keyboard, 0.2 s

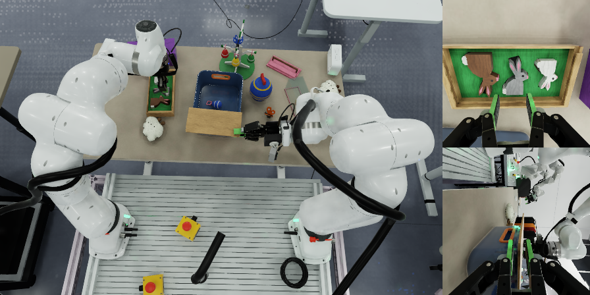R 81 1051 504, -100 9 -3, -9 -100 1, 23. L -227 1085 747, 1 100 -1, -4 1 100, 48. Camera 1149, 2 92 39, 100 -2 0

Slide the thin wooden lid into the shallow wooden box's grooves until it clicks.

R> r1 s1
